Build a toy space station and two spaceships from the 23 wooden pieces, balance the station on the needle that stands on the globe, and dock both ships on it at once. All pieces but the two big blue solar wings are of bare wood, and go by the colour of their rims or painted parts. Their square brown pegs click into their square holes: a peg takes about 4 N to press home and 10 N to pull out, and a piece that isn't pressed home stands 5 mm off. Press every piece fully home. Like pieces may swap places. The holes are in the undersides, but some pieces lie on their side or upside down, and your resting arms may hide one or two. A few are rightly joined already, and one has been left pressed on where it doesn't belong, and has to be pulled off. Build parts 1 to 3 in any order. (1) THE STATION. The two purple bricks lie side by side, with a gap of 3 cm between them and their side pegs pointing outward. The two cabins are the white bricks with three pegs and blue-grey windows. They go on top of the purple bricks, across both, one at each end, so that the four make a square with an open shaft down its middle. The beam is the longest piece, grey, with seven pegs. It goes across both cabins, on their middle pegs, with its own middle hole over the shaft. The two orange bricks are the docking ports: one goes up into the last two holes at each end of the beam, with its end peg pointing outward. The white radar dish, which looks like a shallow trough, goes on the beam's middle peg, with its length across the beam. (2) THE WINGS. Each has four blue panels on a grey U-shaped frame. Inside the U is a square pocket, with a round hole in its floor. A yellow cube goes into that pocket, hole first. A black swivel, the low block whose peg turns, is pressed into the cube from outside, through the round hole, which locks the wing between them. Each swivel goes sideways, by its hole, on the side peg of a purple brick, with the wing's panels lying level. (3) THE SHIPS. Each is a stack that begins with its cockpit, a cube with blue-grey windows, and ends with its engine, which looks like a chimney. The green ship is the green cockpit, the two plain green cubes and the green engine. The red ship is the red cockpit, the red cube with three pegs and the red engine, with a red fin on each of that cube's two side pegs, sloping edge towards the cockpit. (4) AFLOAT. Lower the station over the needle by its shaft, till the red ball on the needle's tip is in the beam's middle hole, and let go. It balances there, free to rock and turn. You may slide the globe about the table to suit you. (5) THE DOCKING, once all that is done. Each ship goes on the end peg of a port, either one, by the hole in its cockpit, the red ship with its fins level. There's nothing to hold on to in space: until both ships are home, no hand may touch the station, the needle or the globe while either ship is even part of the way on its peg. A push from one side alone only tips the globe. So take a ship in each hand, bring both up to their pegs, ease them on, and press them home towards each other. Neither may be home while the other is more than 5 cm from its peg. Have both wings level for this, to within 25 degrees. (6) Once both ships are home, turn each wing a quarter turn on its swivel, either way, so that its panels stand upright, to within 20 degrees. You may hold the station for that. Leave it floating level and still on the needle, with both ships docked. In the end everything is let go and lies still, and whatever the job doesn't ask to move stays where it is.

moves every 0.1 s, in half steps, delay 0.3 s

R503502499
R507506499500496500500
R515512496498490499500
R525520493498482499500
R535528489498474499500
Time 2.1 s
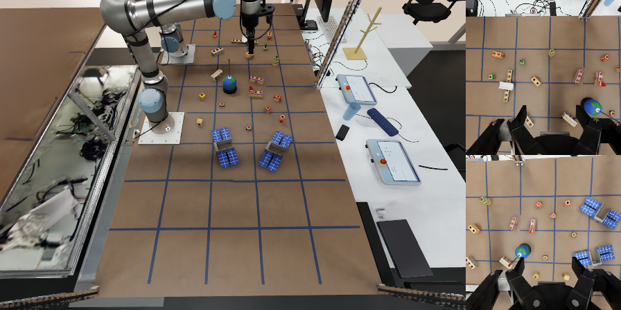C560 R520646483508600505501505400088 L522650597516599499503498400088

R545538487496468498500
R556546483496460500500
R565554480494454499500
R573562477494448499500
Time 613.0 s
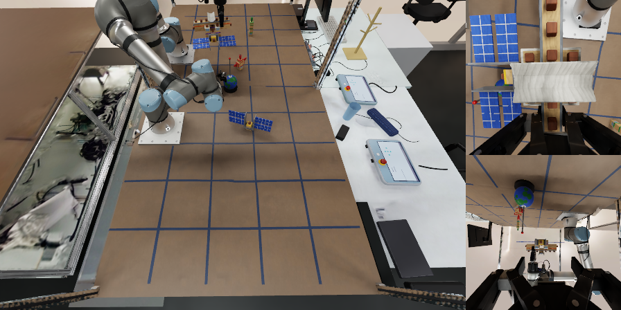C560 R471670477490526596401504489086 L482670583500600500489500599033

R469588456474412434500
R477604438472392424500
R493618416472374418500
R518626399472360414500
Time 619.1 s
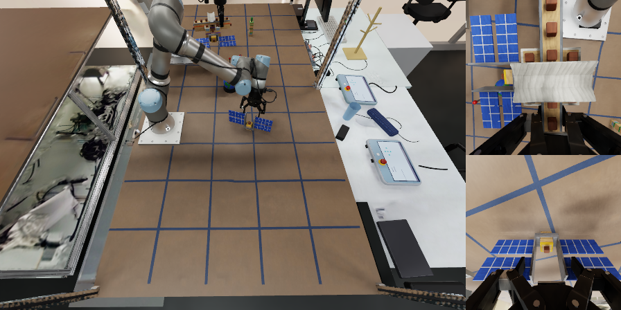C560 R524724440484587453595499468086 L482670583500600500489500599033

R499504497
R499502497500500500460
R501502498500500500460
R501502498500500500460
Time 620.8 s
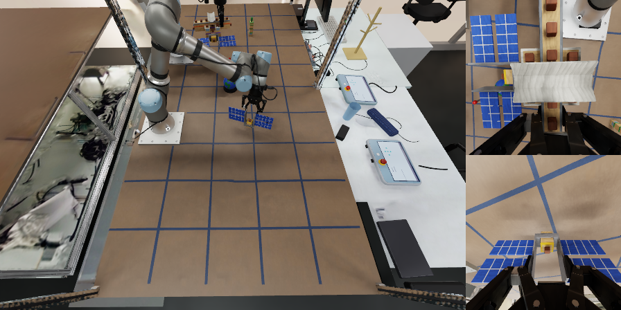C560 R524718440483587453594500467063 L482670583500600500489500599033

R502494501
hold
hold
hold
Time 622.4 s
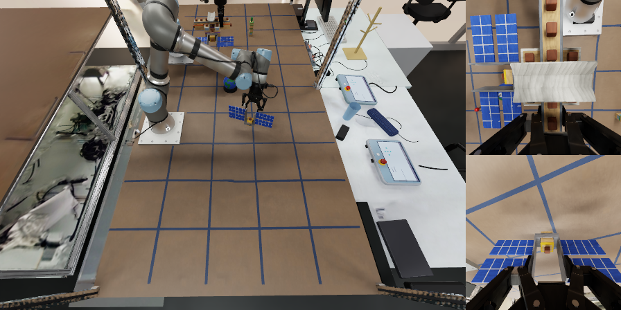C560 R524715440484587453594500467063 L482670583500600500503500600033

L522500499501580498490
L522500499501584498490
L524500500501588498490
L524500500501590498490
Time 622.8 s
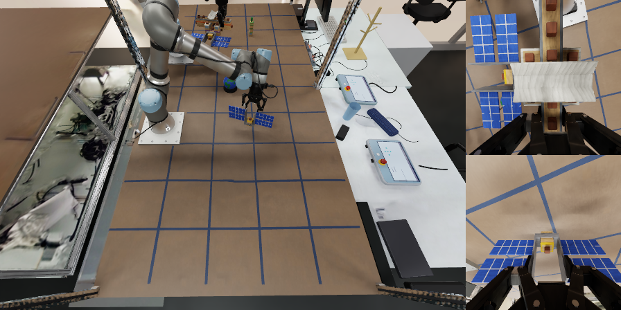C560 R524716440484587453594500467063 L484670583500600500529500596033

L524500500501592498490
L527498499501592498490
L527498499501592498490
L527498499501590498490
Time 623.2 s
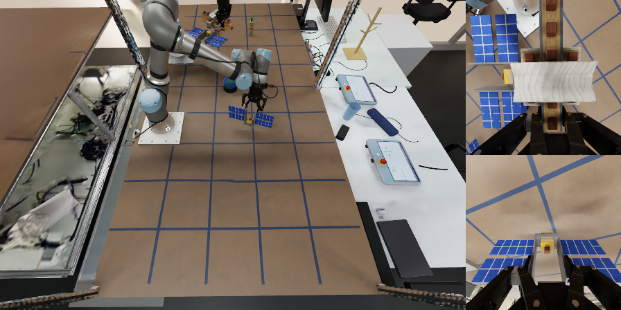C560 R524716440484587453594500467063 L487670583500600500561499579033

L524500500501588498490
L524500500501584498490
L522500501501578498490
L522500501501572498490
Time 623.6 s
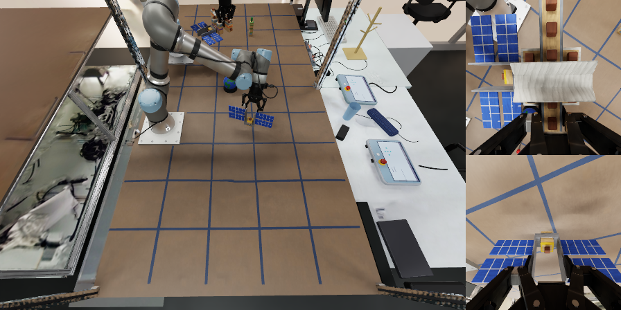C560 R524716440484587453594500467063 L490670583501600500587499550033

L520500500500566500490
L518500499500558500490
L515500500500550500490
L512500498500538500490
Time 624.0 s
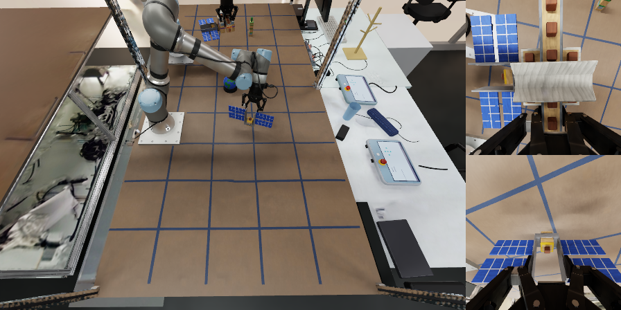C560 R524716440484587453594500467063 L492670583502600500598498519033

L509500500501528498490
L507500499501518498490
L504498500499510497490
hold
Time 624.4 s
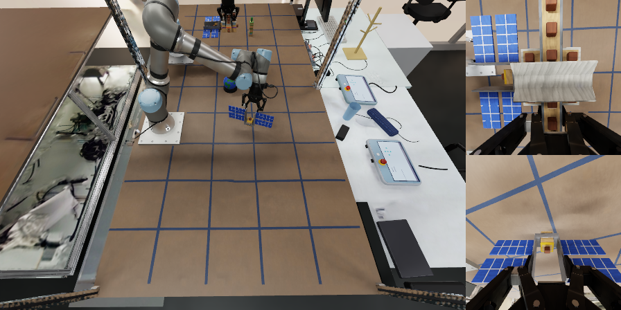C560 R524716440484587453594500467063 L494670583502600500600498497033

hold
hold
hold
L500500500500502500490
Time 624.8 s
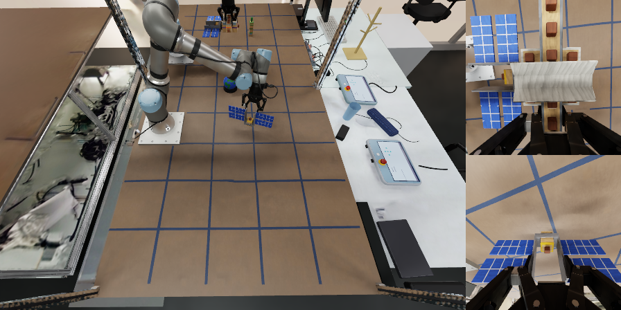C560 R524716440484587453594500467063 L494670583502600500600498492033

L503500499500506500490
L503500499502514501490
L504500500502522501490
L509500500502532501490
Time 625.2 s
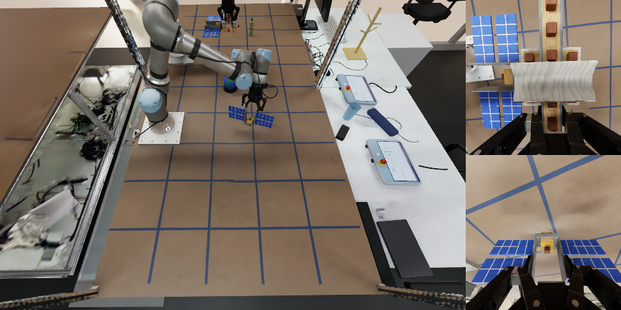C560 R524716440484587453594500467063 L494670583503600499600497491033

L512500498502542501490
L513500499502552501490
L514500497502562501490
L516500498502568501490
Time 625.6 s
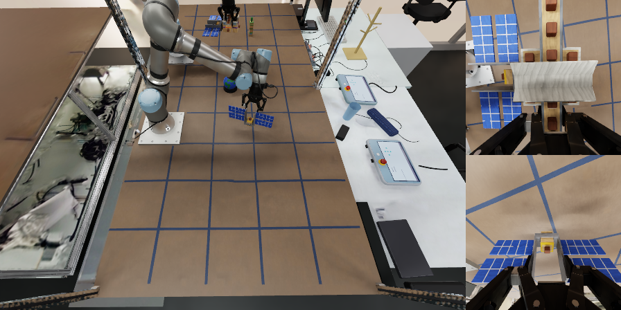C560 R524716440484587453594500467063 L495670583503600500598497483033

L516500498502576501490
L519500497503580499490
L519500497503584499490
L520500498503588499490
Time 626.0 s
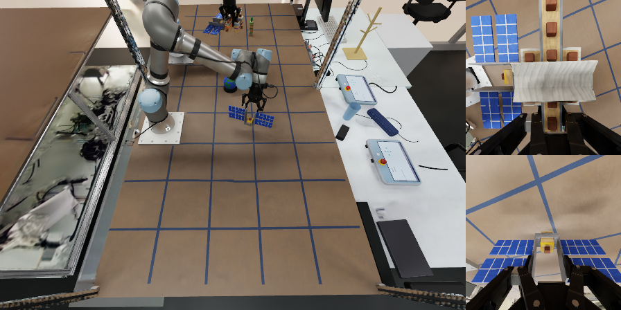C560 R524716440484587453594500467063 L496670583502600500591498459033

L521500496503590499490
L523500497503592499490
L523500497503592499490
L523500497503592499490
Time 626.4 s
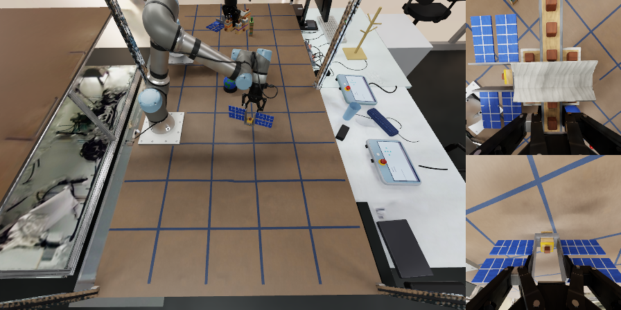C560 R524716440484587453594500467063 L499670583503600500572498430033

L521500496503590499490
L521500496500586500490
L519500495500582500490
L519500497500578500490
